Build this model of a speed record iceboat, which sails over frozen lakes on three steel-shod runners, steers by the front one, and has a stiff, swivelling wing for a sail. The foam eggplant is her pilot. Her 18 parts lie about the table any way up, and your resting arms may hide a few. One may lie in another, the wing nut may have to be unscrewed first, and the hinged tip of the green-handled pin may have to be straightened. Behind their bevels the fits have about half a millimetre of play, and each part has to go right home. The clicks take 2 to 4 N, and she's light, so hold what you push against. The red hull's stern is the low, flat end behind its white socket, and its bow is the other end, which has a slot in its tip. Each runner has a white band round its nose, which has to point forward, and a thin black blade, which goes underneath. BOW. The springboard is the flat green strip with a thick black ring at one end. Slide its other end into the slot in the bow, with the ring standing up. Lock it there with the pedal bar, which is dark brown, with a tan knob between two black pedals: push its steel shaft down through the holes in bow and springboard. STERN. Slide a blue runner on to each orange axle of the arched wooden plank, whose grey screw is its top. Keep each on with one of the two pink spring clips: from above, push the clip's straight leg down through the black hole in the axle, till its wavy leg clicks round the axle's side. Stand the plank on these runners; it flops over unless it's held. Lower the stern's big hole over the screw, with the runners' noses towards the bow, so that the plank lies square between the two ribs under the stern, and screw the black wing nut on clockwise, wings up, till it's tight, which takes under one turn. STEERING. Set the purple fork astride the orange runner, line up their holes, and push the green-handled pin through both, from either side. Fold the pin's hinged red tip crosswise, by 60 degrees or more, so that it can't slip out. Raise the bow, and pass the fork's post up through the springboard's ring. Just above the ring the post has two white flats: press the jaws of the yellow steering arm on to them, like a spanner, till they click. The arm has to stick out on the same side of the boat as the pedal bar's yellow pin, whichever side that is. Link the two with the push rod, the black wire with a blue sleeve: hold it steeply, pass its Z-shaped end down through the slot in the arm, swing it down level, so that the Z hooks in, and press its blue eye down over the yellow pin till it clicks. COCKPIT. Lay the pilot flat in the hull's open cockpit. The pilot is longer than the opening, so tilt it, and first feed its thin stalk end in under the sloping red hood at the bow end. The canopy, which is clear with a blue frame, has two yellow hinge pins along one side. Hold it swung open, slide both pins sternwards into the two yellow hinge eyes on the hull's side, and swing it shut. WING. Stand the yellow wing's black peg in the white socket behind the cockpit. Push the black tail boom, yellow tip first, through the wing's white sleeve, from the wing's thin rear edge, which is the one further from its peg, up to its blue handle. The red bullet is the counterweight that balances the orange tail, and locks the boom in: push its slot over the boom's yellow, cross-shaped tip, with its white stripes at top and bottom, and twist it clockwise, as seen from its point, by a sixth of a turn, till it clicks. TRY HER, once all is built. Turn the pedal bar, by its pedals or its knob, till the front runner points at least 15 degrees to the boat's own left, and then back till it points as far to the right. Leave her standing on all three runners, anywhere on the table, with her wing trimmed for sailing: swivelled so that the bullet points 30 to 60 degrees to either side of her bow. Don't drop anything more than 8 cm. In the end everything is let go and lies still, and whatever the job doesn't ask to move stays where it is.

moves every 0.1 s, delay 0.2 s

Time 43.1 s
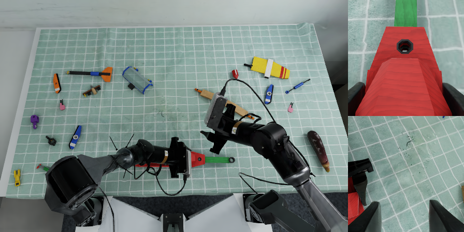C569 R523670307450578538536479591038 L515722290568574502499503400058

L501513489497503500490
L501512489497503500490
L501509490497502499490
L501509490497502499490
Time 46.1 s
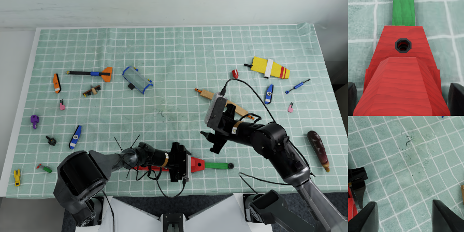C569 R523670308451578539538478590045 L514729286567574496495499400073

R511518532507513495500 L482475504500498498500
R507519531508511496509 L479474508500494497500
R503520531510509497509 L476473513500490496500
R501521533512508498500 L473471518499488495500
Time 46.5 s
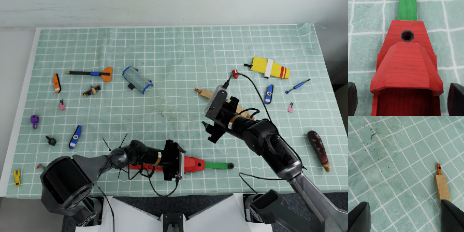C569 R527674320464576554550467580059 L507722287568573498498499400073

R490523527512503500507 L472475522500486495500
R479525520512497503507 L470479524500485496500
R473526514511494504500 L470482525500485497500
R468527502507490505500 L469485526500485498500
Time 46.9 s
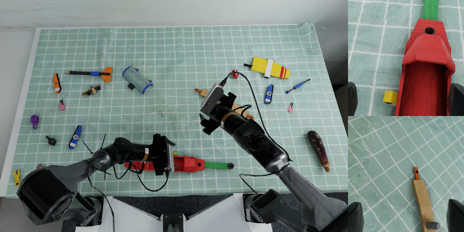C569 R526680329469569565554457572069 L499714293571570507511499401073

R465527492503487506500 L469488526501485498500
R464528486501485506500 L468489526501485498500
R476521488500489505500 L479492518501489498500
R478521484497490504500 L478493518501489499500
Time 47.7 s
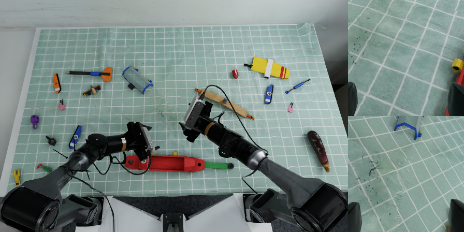C569 R507695324446560558541458581070 L478709310567568531543498410073

R479529464489486503500 L462499523501484500500
R487521474492490502500 L474499515501490500500
R489520473492491501500 L474500514501490501500
R489522469490491501500 L469503515501489501500
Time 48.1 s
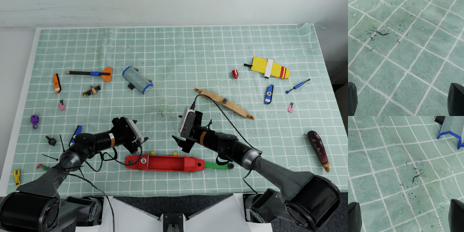C569 R501701316436562545531467589070 L467710316561568541557498418073

R488527464488489501500 L462505518501487502500
R492521472491492501500 L473504513501490501500
R493520471490491500500 L474510510499491502500
R494521467489491500500 L470517510498491502500
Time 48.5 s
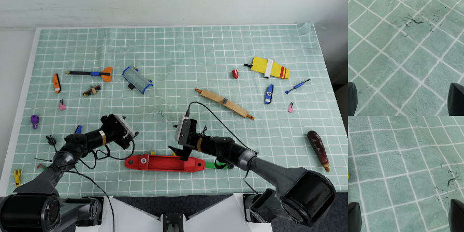C569 R497707308431564533522476594070 L457711320554569548566500425073

R493524463487490500500 L465520510497490503500
R496520470490492500500 L473515508498492503500
R497517474491493499500 L482513504499495502500
R497516475491494499500 L486513502499497502500
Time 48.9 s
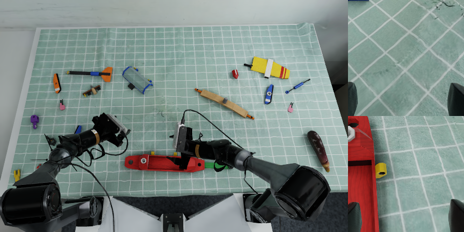C569 R494712299428566520513485598070 L448716323548571551573500431073

R497517475491494499500 L488514501498498502500
R498516478492495499500 L490512501498498502500
R499514481493496499500 L492510501
R500511484495496499500 L494508501
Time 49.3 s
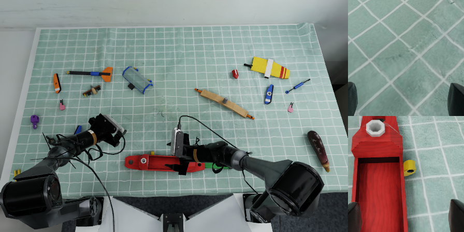C569 R492716292427568509507494600070 L444720323546573551574500433073

R499511487496497499500 L495505501
R498511489496498499500 L497503501
R498512491497499499500 L498502501
R497510493 L498502501
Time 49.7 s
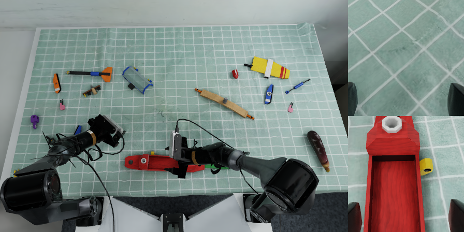C569 R491718289427569504504498600070 L443722323545573551575501433073

R497508494 L498501501
R499506495 L498501501
R501504496 L498501501
R502504497
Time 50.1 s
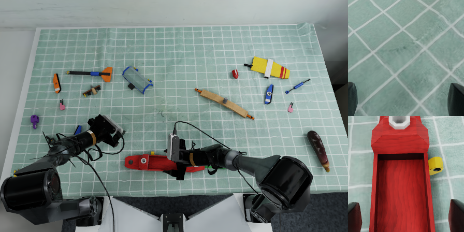C569 R490720288427569504504498600070 L443722323545573551575501434073

R502504497
R502504497
R502503497
R501502497
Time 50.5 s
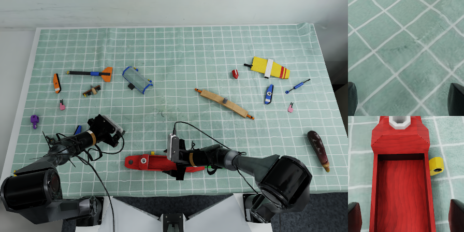C569 R490721288427569504504499600070 L442722323545573551575500434073

R501501498
hold
hold
hold
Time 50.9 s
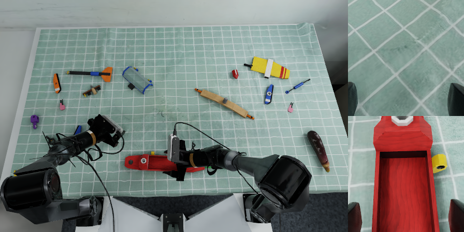C569 R490721287428569503504499600070 L442722323544574551575500434073

hold
R496503501
R493505501
R489508502
R486507504
R485505505
R488501505
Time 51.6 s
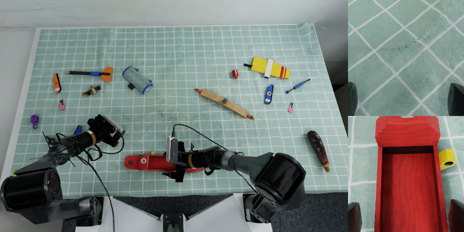C569 R489725286429570502503501600070 L442722323544574551575500434073

R490500505
R490500505
R489501505
R490500504
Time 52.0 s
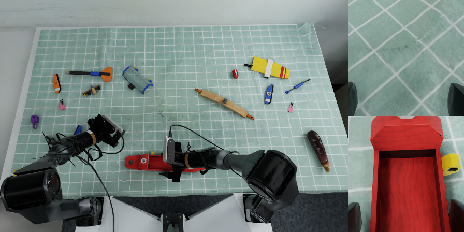C569 R486727287429570502504500600070 L442722323544574551575500434073

R490500504
R490500504
R492498504
R494497504
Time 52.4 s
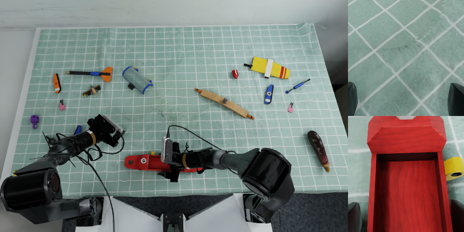C569 R485728287429570502503500600070 L442722323544574551575500434073

R495496504
R495496504
R495496504
R495497504
R497497503
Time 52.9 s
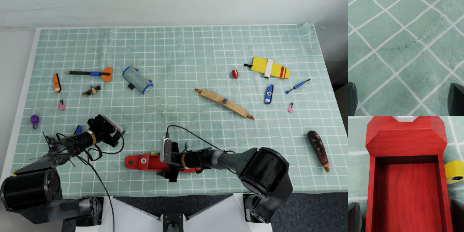C569 R484728287428570502503500600070 L442722323544574551575500434073

R498499501
hold
R500499500500500501474
R500500501500500501474
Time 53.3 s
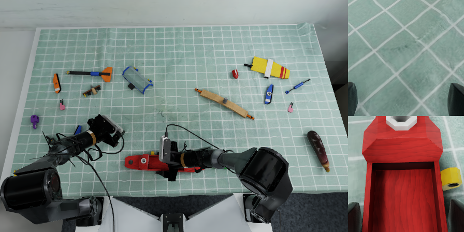C569 R483728288428569503503500600070 L442722323544574551575500434073

R500500500500499500487
R500500499500499500487
R500500499500499500487
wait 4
R500496500
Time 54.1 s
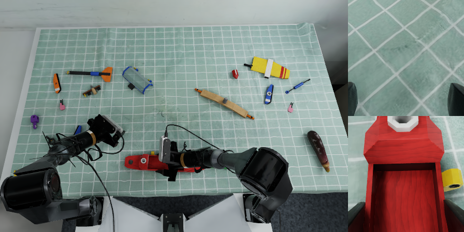C569 R483728287428569503503500600058 L442722323544574551575500434073

R500492501
R500489501
R501486502
R501488504
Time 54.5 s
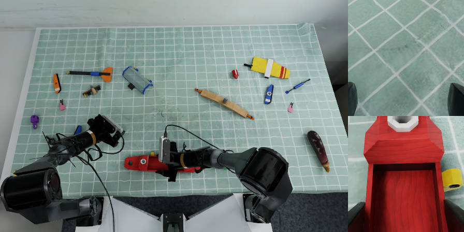C569 R483727286428569500501501600058 L442722323544574551575500434073

R500490505
R500492506
R500493506502502501490
R500493506502502501490
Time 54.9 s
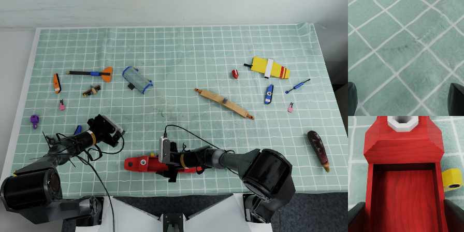C569 R483726286428570500501502600058 L442722323544574551575500434073

R500493506
R500495505
R500497504
R500498502
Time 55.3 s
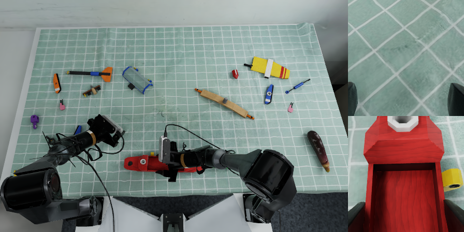C569 R483725286428569501501500600058 L442722323544574551575500434073

R500499502
hold
hold
hold
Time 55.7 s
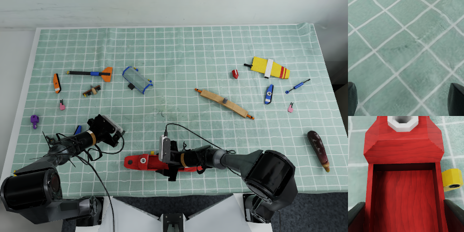C569 R483724287428569502502500600058 L442722323544574551575500434073

hold
R503495506500504499490
R507489512500508497490
R507485525500514496490
R507485534501517496490
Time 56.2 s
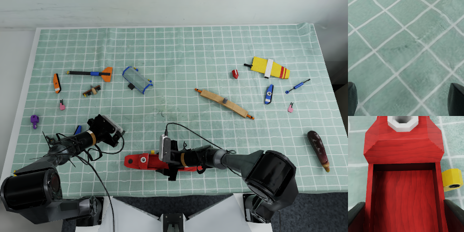C569 R484723289428569505506499600058 L442722323544574551575500434073

R505489531501515496490
R504490533502515497490
R503490536502516497490
R502490534502514498490
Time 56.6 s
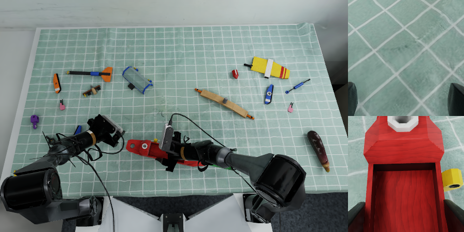C569 R484718299432571517522498597058 L442722323544574551575500434073

R502489536502516498490
R503490538503517498490
R503492535503515498490
R504494537502516498490
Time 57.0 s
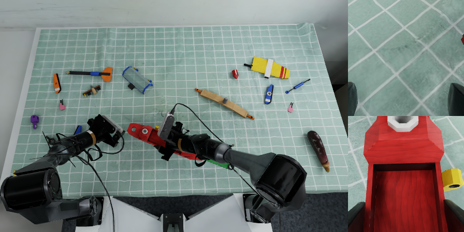C569 R484713312438571533541494591058 L442722323544574551575500434073

R504494539501518499490
R504496535500517499490
R505494536501518500490
R506493538501519500490
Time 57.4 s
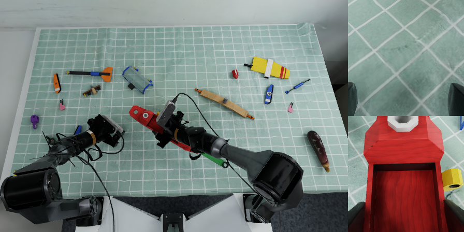C569 R484709324445570546556490583058 L442722323544574551575500434073

R506495533501516500490
R507495535501517500490
R508494537502518500490
R507496530501515500490
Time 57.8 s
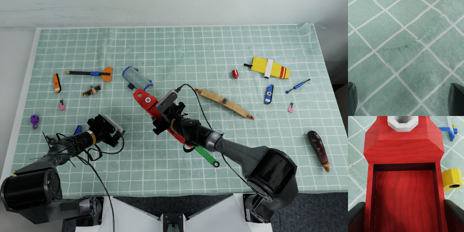C569 R485706334452568555569491572058 L442722323544574551575500434073

R509495532501518501490
R511494536501520501490
R509496527501516501490
R511497528501517501490
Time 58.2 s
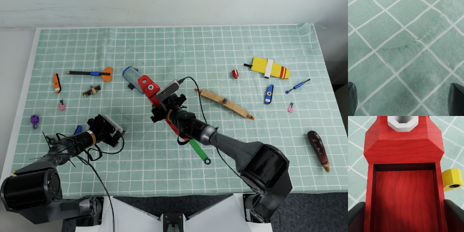C569 R485702346462566565582491556058 L442722323544574551575500434073

R512497531500520501490
R514496536500523502490
R517497536500525503490
R518500533500525503490
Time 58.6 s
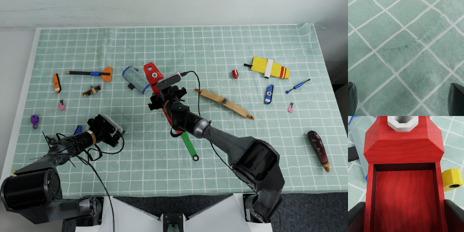C569 R487700355472564571591493542058 L442722323544574551575500434073

R517502531500525503490
R517505527499525503490
R517508525499525503490
R517513522498526503490
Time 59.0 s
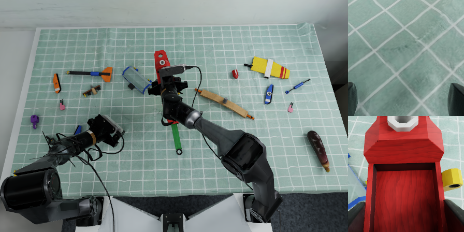C569 R491699367491563577599498513058 L442722323544574551575500434073

R517518519498526503490
R514528515497525502490
R512537511496524502490
R506541506495517500490
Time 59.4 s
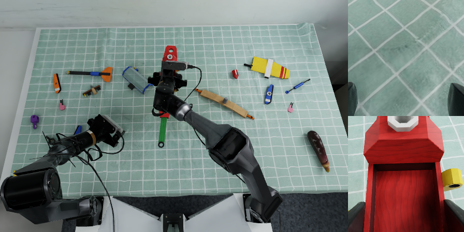C569 R495704374509565576599503485058 L442722323544574551575500434073

R503539501496511499490
R500532499497506498490
R499525499499504498490
R498516499499503498490
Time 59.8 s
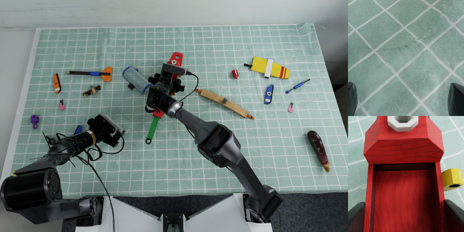C569 R496717376520569570596502471058 L442722323544574551575500434073

R499513498
R500512498
R500511498
R500511498
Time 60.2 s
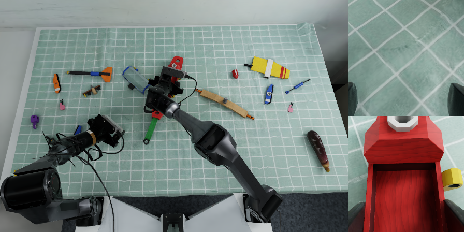C569 R495722376521570568595502469058 L442722323544574551575500434073

R500511498
R499508499
R499509499501499497490
R500510499501499497490
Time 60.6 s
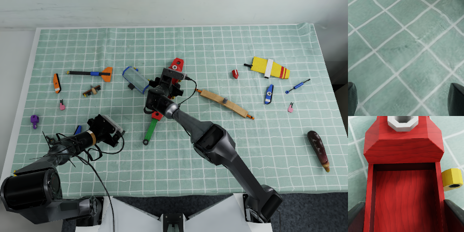C569 R496725376522571567594502467058 L442722323544574551575500434073

R500508499502499497490
R500505499502499497490
R500504499501498497490
R499504499501498497490
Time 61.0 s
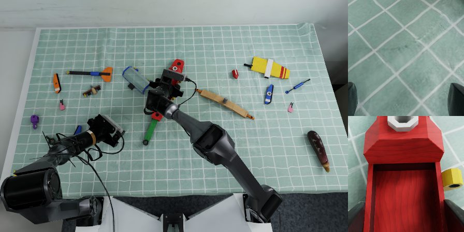C569 R496726376523570567594502466058 L442722323544574551575500434073

R500504499501498497490
R500503499501499497490
R500503499501499497490
R500502499
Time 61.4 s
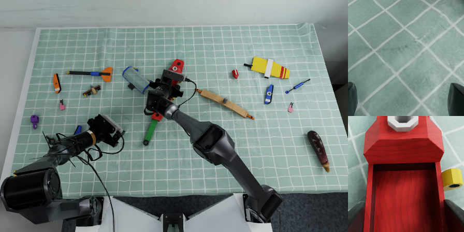C569 R496727376523570568594501467058 L442722323544574551575500434073

hold
hold
R500500500500500500514
R500500500500500500507
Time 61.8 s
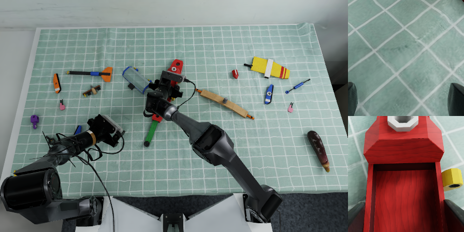C569 R495727375523569569595500468058 L442722323544574551575500434073

hold
hold
hold
hold
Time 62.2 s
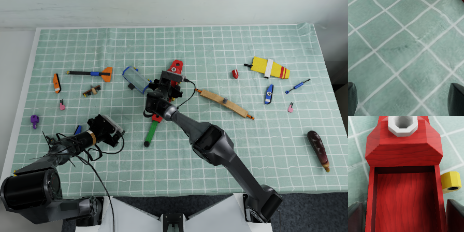C569 R495727375523569569595500469065 L442722323544574551575500434073

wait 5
R500498499 L498499503502502504506
R500495498 L496497506504504508506
R499486496 L492495511507507513509
R499478494 L490493515510510517506
R500477493 L490492516511512520509
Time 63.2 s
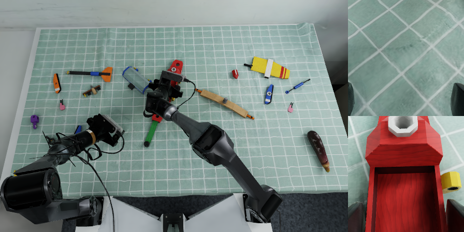C569 R495726376522568569595501469065 L440722325541575552574507433082

R501480492 L490491516512512521506
R503488494 L490491516511512521507
R504495495 L490490516511512521505
R504498497 L490489517511512521500
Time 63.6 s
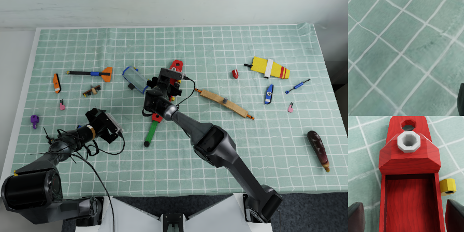C569 R494720374521568570595502469065 L437721330532577555562527427091

R504499497 L490490516510512521500
R504499497 L490490516510511521500
R504499497 L490490516509511521500
R503499498 L490490515508511522500
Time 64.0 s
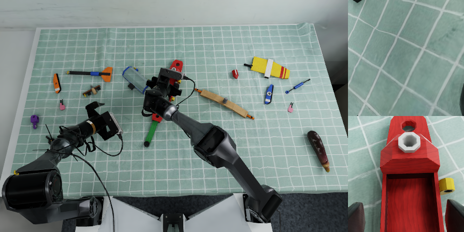C569 R494719374521568570595502469065 L433719335521577560540549423094

R502499499 L491491515507511522500
L491492514506511522500
L491493514505511522500
L491495513503511522500
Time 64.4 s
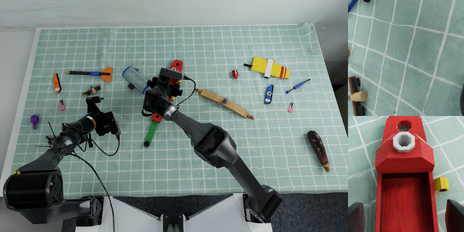C569 R495719373523569569595500468065 L429717340511576564519561423094

L491495512502511522500
L491496512502512523500
L492496512501513524500
L492496512500513524500
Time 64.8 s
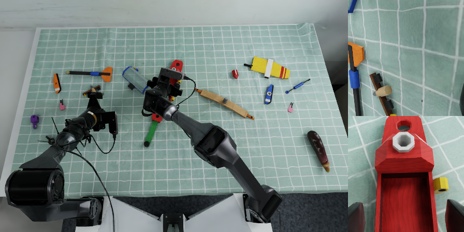C569 R495719373523569569595500468065 L426715345500575566492566425094

L491496511500512524500
L491496511498512523500
L492497511498511522500
L492498510497511523500
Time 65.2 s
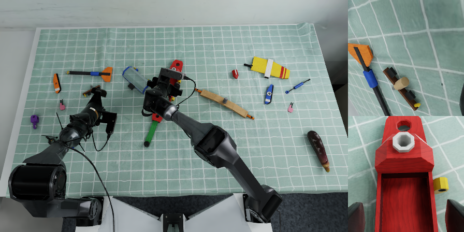C569 R495719373523569569595500468065 L423714348492574567467561428094

L492498510496511522500
L492499511495511523500
L492500511495512523500
L492501511494511522500
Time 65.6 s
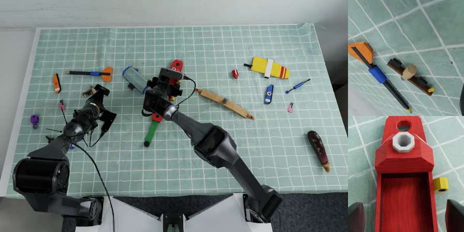C569 R495719373523569569595500468065 L420713352481573565442545432094

L492502512494511522500
L491503514493512523500
L491504515492511522500
L491506516493510519500
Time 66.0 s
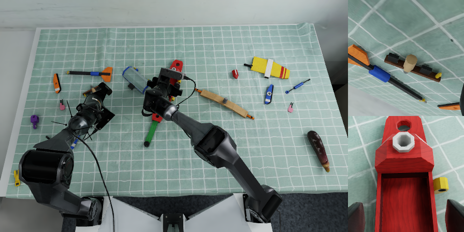C569 R495719373523569569595500468065 L418715356472573563426525438094

L491506514494508515500
L493506512495506511500
L494504510497505510500
L495502507498503507500
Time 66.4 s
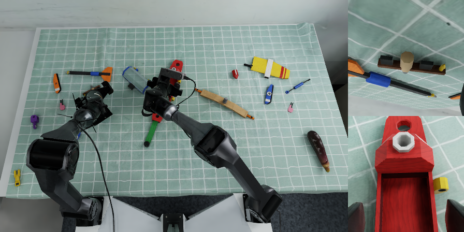C569 R495719373523569569595500468065 L415717361466572561418508444094

L495502505499501504500
L495502506500501503500
L495502506500501503500
L495503507500501503500
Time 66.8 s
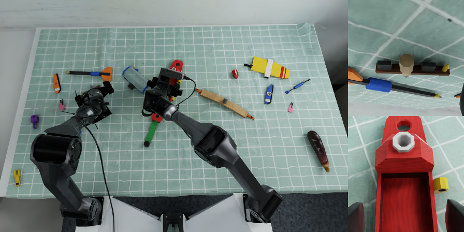C569 R495719373523569569595500468065 L414720363464572560415502447094

L495501506
L497500504
L498498503
L498497502
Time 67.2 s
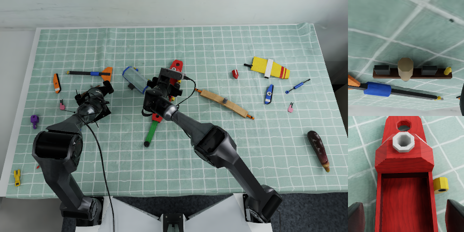C569 R495719373523569569595500468065 L413721365463572559415500448094

L499497502
L499497502
L499497501
L499498501
hold
